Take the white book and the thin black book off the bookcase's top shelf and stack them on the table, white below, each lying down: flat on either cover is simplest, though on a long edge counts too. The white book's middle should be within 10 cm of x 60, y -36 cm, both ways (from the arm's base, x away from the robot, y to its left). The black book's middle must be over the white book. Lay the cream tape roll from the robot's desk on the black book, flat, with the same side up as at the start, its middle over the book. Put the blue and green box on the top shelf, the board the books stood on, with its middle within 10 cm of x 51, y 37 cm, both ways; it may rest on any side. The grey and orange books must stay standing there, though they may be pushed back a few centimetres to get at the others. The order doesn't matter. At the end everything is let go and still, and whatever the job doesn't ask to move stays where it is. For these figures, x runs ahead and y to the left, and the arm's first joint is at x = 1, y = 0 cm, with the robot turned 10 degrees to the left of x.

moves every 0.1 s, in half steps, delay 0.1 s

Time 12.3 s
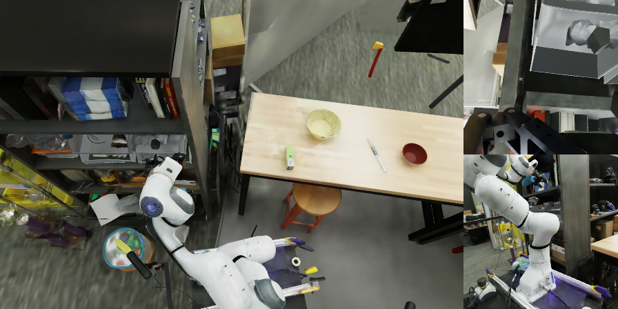C564 R438767383497557582400504493087e516761244

R476400588541504506500
R472402596538504505500
R469412595531504505500
R469422591526502506500
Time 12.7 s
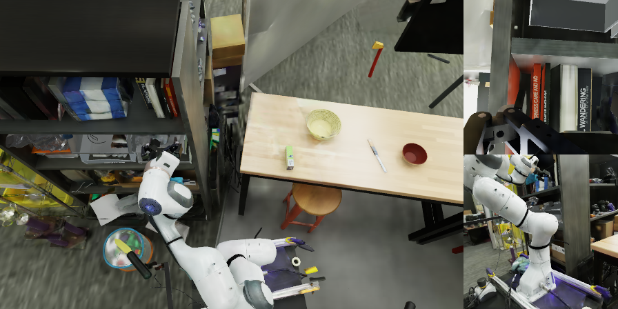C564 R436754393496540591400503494087e507762244

R471432580521502505500
R474440567518500504500
R478458545512500504500
R484472526508500501500
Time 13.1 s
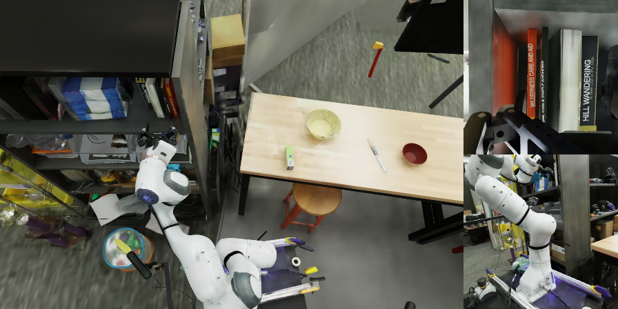C564 R432744406496528596400501496087e498759251

R486482512
R489486505
R492488503
R495488506
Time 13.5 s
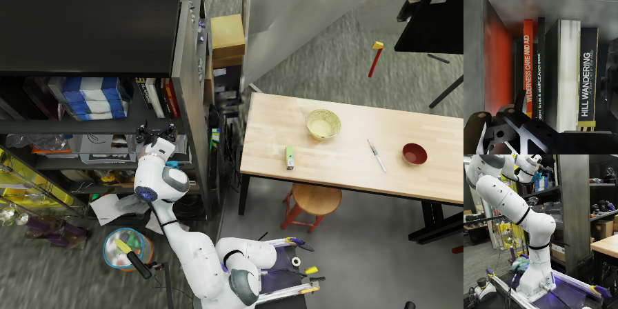C564 R431743407496527596400500496087e496758253

R496490505
R496490505
R496490505
R496490505
R496490505
R496492505
R496494505
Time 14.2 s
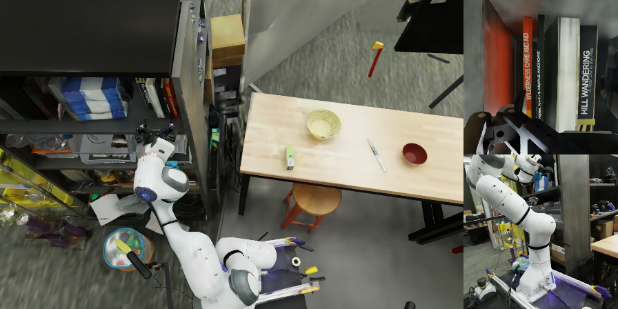C564 R431742407496526596400500496087e496758253

R496498505
R498500504
hold
hold
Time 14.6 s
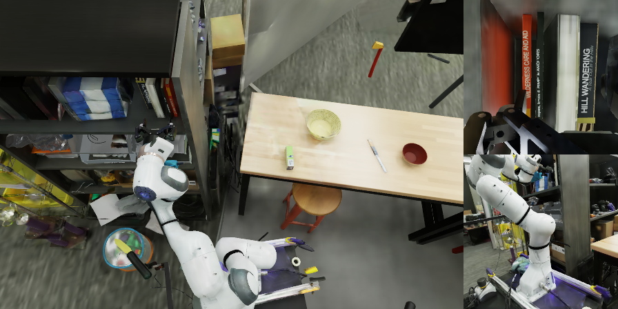C564 R431741408496526597400500496087e495758253

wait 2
R499502513
R500506527500504500500
R500512544500506500500
R499516557500508500500
R497516566500510500500
R496514567498510501500
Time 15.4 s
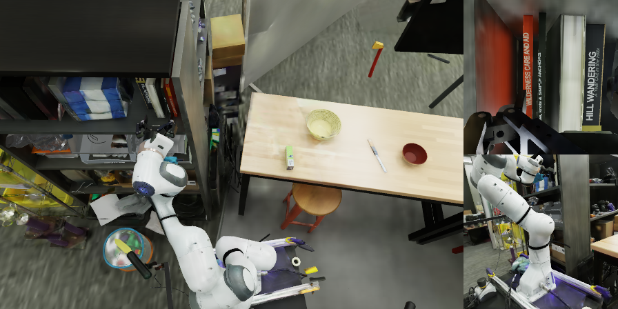C564 R431743414499525597400500499087e492757257

R495510562498508501500
R494508558500506500500
R496504550
R496500542
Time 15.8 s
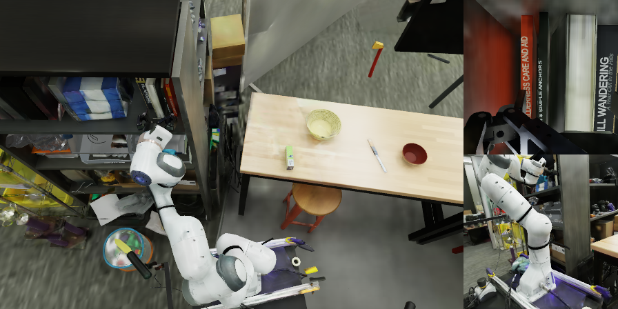C564 R431746423504526597400500504087e486756264

R497498537
R496498532
R498498531
R496500530
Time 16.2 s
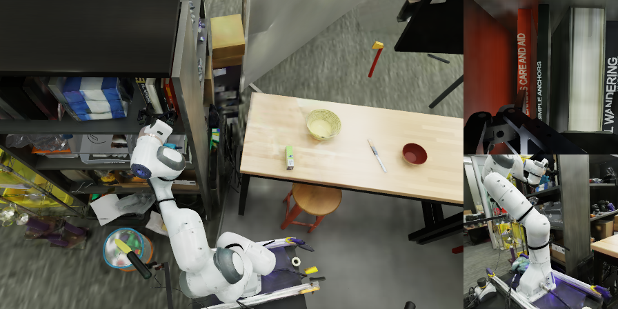C564 R431746429504526597400500504087e484755269

R496500522
R498500521
R498500521
R498500521
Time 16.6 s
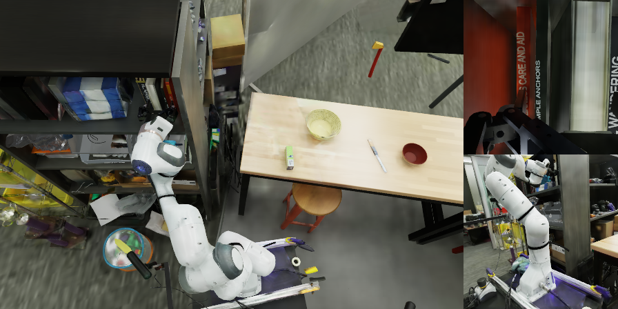C564 R431746433504525597400500504087e484754272

R499502516
R500502517
R498502518
R499502516
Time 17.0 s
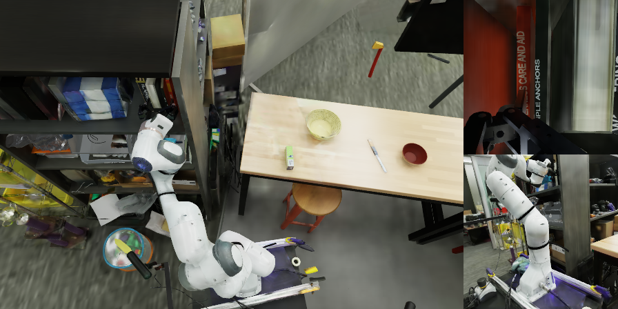C564 R431746435504525597400500504087e483753274

R498504511
R499502506
R500502503
hold
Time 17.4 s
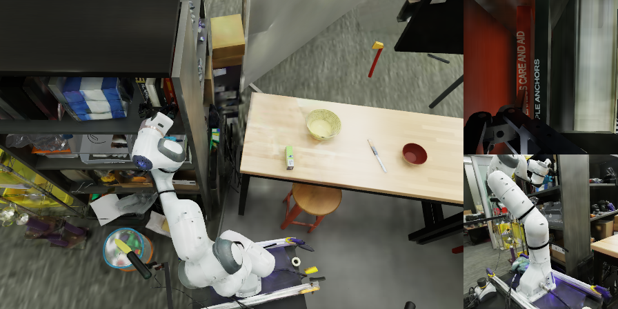C564 R431746436504525597400500504087e483753276

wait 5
R498500494
R498496487
R498496484
R499494481
R499496481500500500494
R499494481500502500494
R498494484500502500480
R500492486500502500485
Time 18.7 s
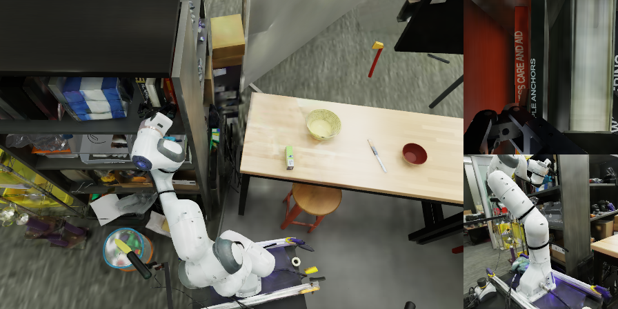C564 R430746436503525597400500504080e483753276

R498492487498502501473
R498492487498502501482
R498494487497502500474
R497496490497502500480
